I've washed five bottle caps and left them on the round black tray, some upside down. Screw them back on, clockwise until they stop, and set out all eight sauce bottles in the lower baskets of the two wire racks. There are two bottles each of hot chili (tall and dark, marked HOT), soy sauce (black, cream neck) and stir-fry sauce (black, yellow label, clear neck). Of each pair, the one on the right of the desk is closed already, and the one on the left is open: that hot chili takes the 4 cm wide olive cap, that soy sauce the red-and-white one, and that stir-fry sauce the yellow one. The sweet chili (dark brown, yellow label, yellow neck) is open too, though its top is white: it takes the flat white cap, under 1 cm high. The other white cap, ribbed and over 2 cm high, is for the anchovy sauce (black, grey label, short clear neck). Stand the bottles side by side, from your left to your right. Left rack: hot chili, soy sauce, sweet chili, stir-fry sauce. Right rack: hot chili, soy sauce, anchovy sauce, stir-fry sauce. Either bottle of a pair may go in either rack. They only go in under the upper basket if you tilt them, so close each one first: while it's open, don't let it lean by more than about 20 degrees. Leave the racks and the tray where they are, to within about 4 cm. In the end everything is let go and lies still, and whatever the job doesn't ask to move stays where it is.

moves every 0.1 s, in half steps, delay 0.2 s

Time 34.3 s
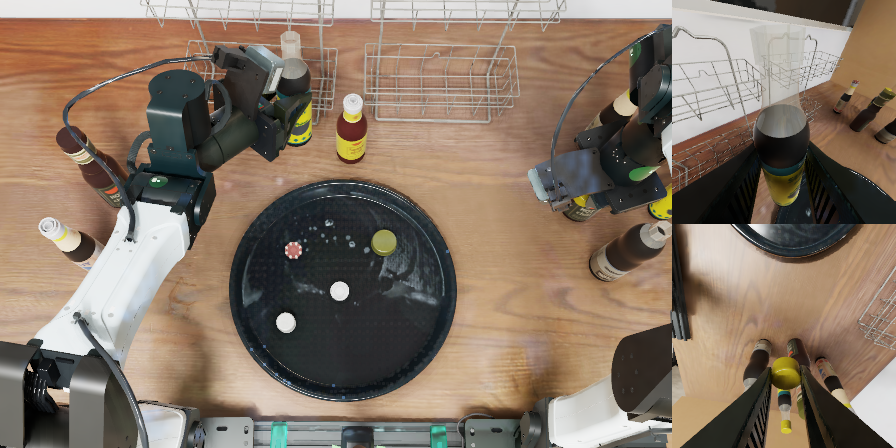C571 R580670320500600502474498596029 L496660353568528567572490431041

L635552450495522497490
L633552451496520495490
L631554445496520495490
L627556443496518495490
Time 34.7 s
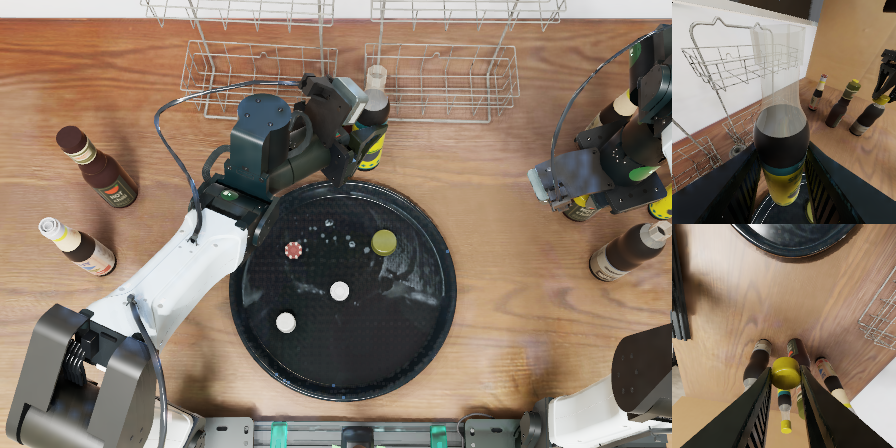C571 R580670320500600502474498596029 L524668343580526553557490419041

L623562439498516494490
L618566435501514494490
L609576432502514499490
L604582428503512500490
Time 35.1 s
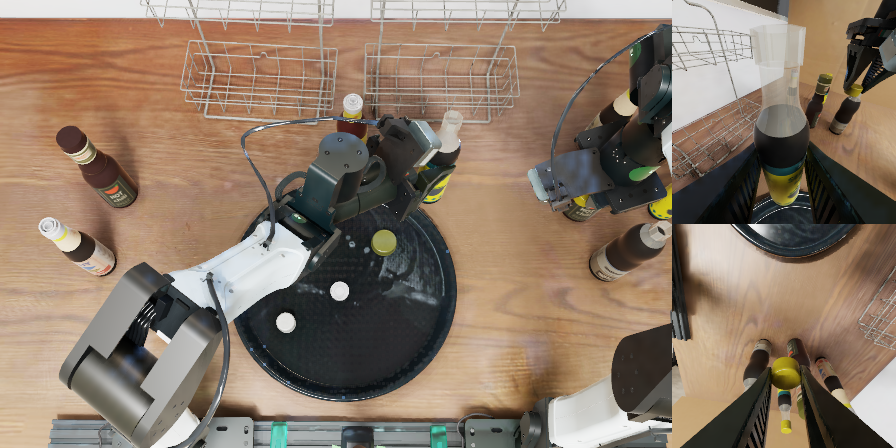C571 R580670320500600502474498596029 L547678331588522542545491411041

L592576433507510499490
L586566438512506498490
L554574459508502501490
L528582477508498504490
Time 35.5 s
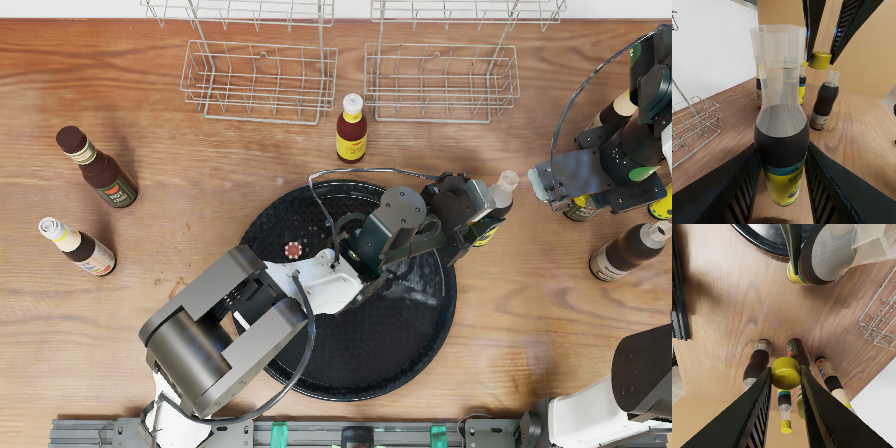C571 R580670320500600502474498596029 L562691319592520534536493407041

L509568495505496503490
L499556506504494502490
L502518512506494498490
L506500513506496495490
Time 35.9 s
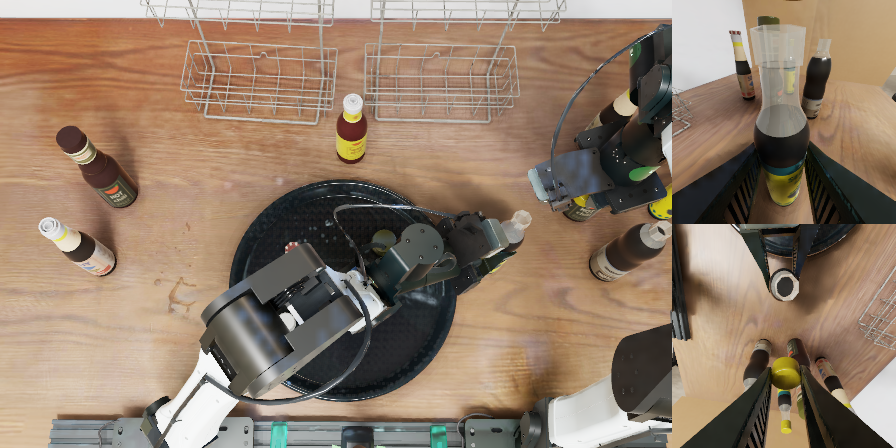C571 R580670320500600502474498596029 L566703315592519534535496406041

L504498512504496499490
L505498509
L505498509
L505498509
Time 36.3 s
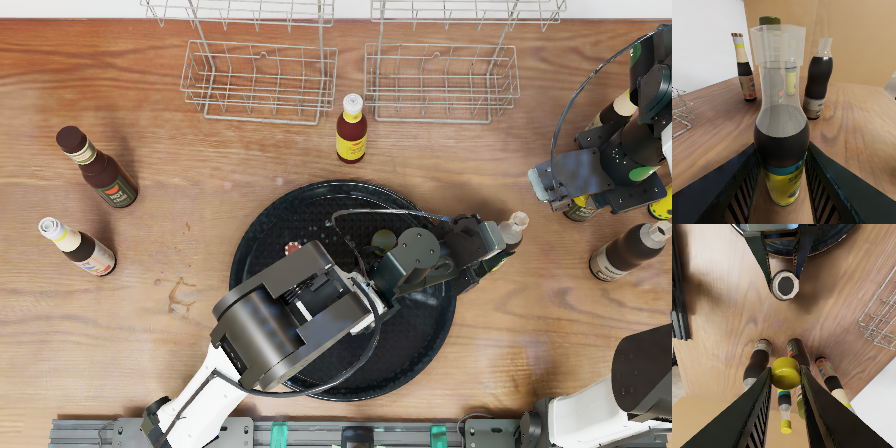C571 R580670320500600502474498596029 L566703315592517534535496406041

L503498510
L504498512
L505498509
L503498507
L501498504
hold
